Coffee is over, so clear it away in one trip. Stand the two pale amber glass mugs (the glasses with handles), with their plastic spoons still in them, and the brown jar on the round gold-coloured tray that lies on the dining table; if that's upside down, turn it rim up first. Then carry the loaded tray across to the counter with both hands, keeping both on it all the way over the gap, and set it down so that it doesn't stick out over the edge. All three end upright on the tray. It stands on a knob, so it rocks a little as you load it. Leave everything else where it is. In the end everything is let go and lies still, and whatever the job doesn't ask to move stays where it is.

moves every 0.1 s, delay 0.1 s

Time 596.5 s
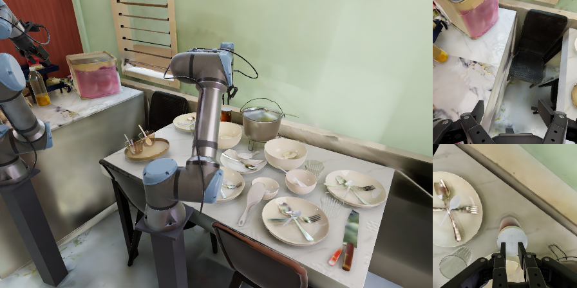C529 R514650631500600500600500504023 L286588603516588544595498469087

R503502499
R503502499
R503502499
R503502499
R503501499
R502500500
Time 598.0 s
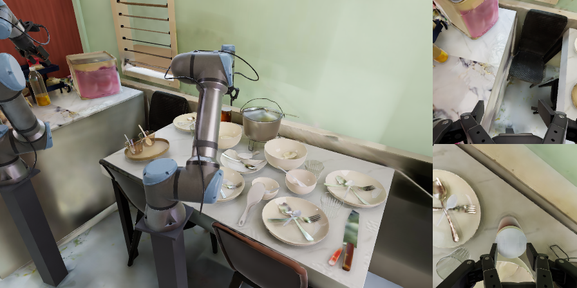C529 R515653630500600499600500503058 L286588603516588544595498469087

R500512499501500500524
R500513499501500500510
R500513500
R500515500
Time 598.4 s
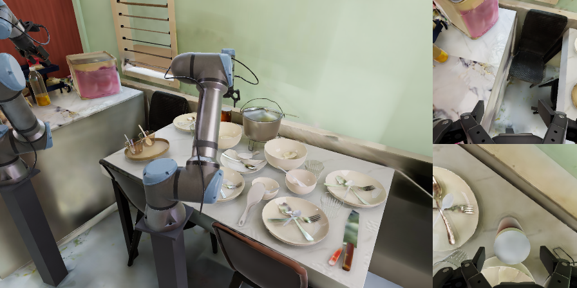C529 R514658629500600500600500503088 L286588603516588544595498469087

R500516500
R500516500
R500516500
R500516500
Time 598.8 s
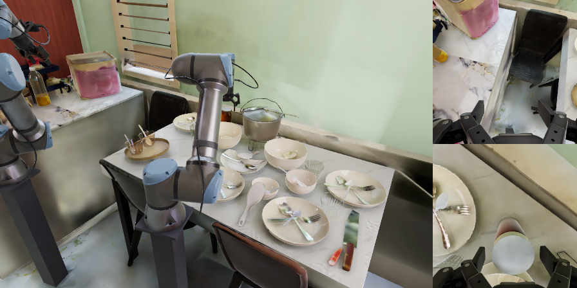C529 R514664629500600500600500503088 L286588603516588544595498469087

R500517499
R500515499
R500513500
R500507500500500500460
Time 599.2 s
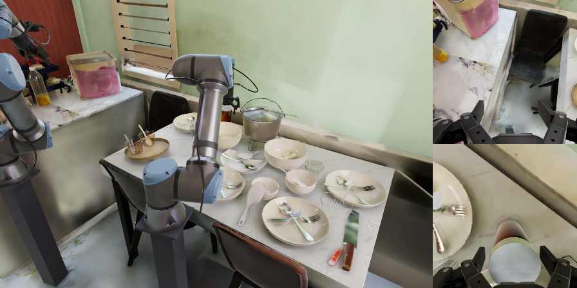C529 R514669629500600500600500503088 L286588603516588544595498469087

R500503500500500500460
R500500500500500500460
R500500500500500500460
R500500500500500500460
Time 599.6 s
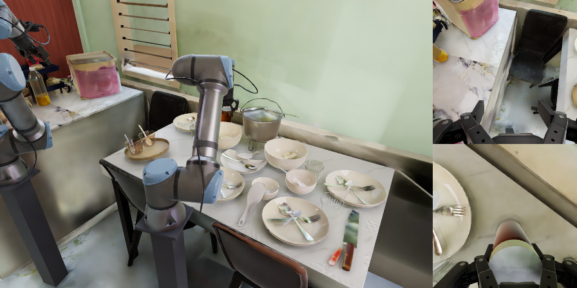C529 R515670629500600500600500503063 L286588603516588544595498469087

R500500500500500500460
R500500500500500500460
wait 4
R500495500
R500489500
R500484500
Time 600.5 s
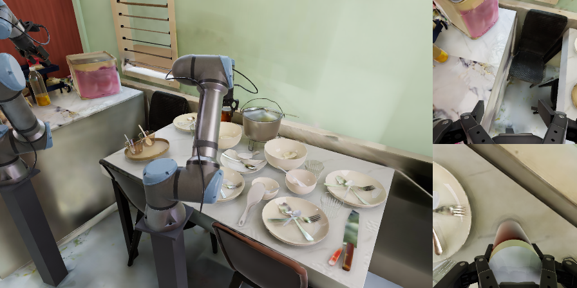C529 R514670629500600500600500503063 L286588603516588544595498469087

R500481501
R500481501
R500481501
R500481500
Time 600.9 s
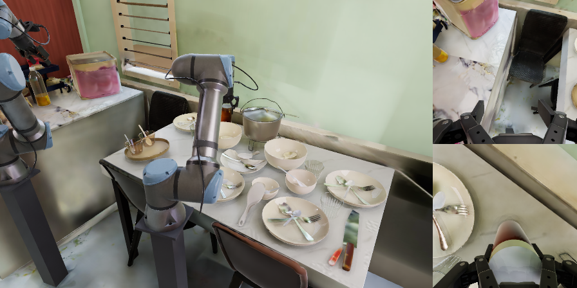C529 R514665629500600500600500503063 L286588603516588544595498469087

R500480500
R500480501
R500480501
R500487501
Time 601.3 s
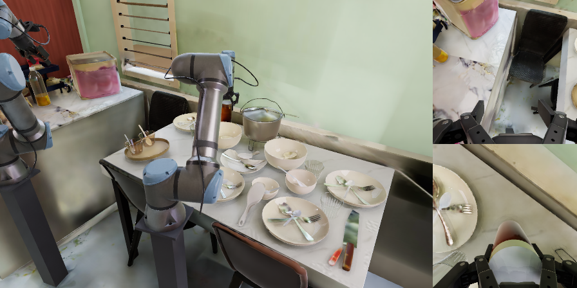C529 R514659629500600500600500503063 L286588603516588544595498469087

R500492500
R500496501
R500496501
R500496501
R500497500
R500497500
R500497500
R500498500
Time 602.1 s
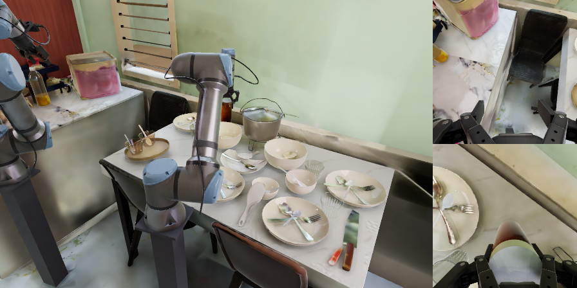C529 R514657629500600500600500503063 L286588603516588544595498469087

R500498500
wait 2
R493497499
R473491496500501500490
R444484490500503500490
R413478481500504499490
R394475468500505499490
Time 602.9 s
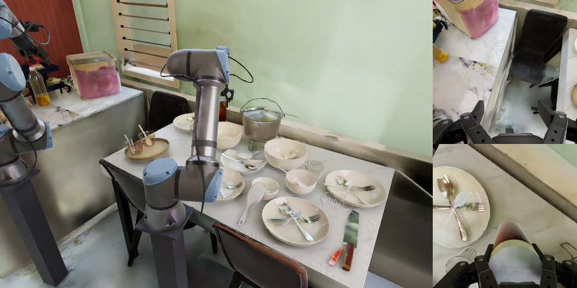C529 R503653627500600500600500501063 L286588603516588544595498469087

R383474454500506500490
R380476439501507500490
R384481425501508500490
R394487414500508500490
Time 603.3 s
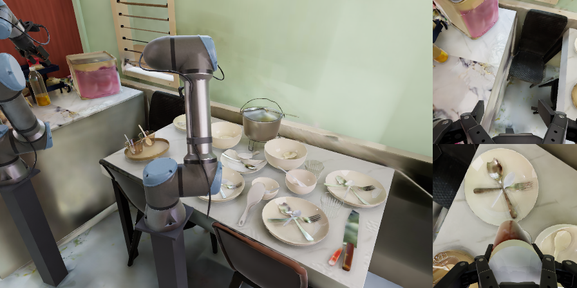C529 R462645609500600500600500492063 L286588603516588544595498469087

R410493410500507500490
R426499410500507500490
R443503416500506500490
R458507427500505500490
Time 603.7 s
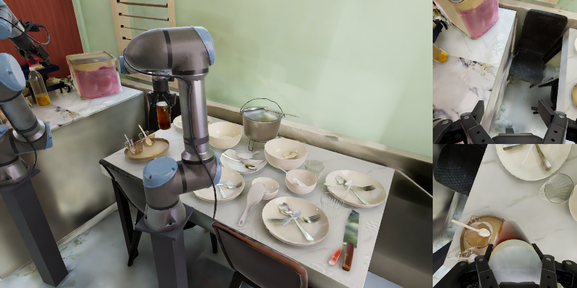C529 R431642576500600500598500482063 L286588603516588544595498469087

R472508444500503500490
R484506466
R492503485
R496501496
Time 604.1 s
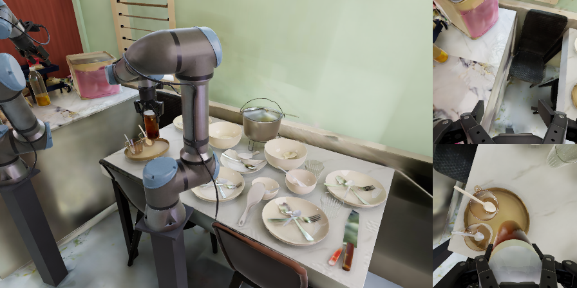C529 R422645558500600500597500478063 L286588603516588544595498469087

R497500499
R498500499
R498500499
R498501499
R498501499
R498501499
R498501500
R498501500
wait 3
R499506500
R499511500
R500516499
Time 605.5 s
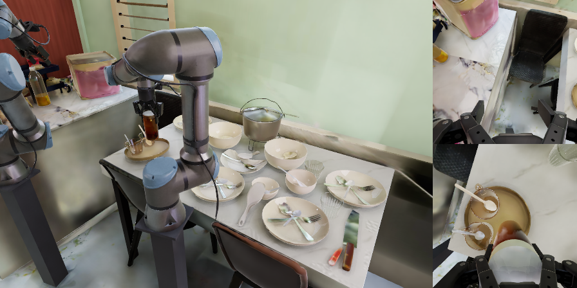C529 R421646557500600500598500478063 L286588603516588544595498469087

R500516499
R500517500
R500516500
R500516500
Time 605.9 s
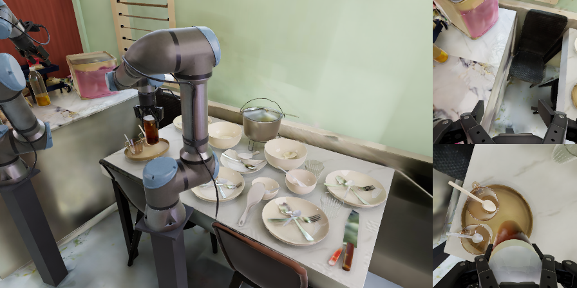C529 R421651557500600500598500478063 L286588603516588544595498469087

R500516499
R500516500
R500517500
R500516500
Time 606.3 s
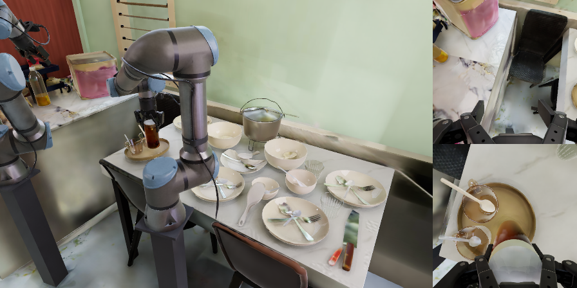C529 R421657557500600500598500478063 L286588603516588544595498469087

R500516500
R500515500
R500515500
R500512499
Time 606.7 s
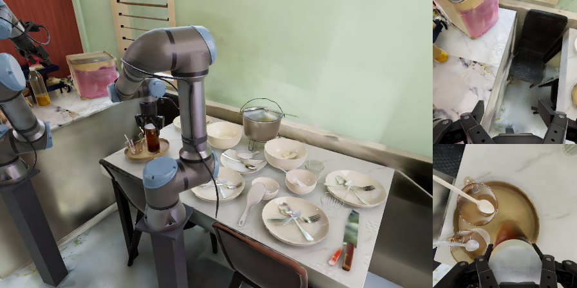C529 R421663558500600500598500478063 L286588603516588544595498469087

R500510499
R500506499
R500503500
R500501500500501500519
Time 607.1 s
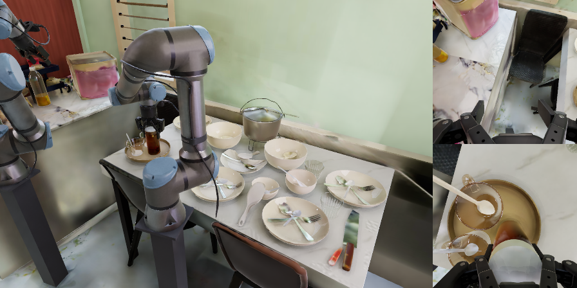C529 R421666557500600500598500478063 L286588603516588544595498469087

R500501500500501500519
R500501500500501500519
R501501499499500500513
hold
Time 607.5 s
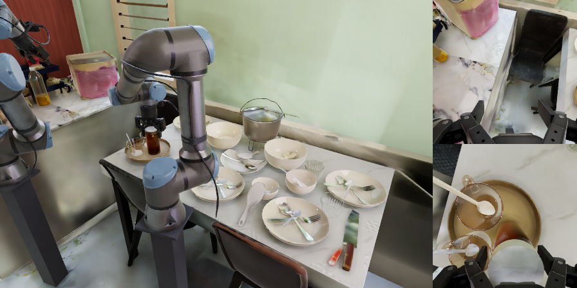C529 R421666558500600501597500477082 L286588603516588544595498469087

hold
hold
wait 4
R500494500
R500489500
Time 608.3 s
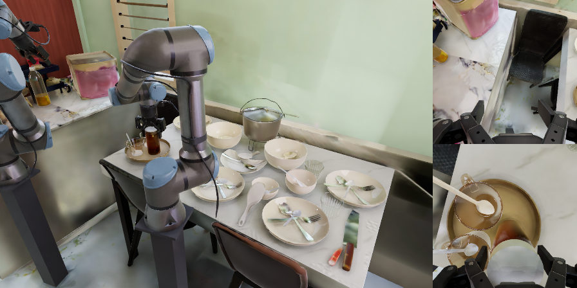C529 R421666557500600500597500478082 L286588603516588544595498469087

R500484500
R500484500
R500483500
R500483500
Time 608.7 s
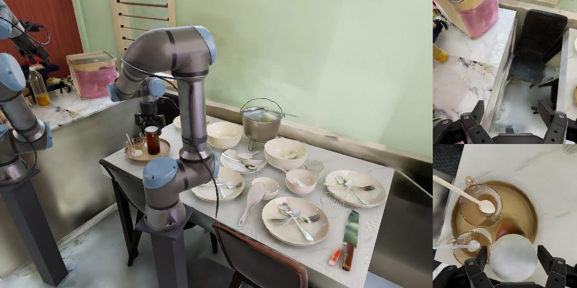C529 R421661557500600499597500478082 L286588603516588544595498469087

R500483501
R500484501
R500484500
R500484500
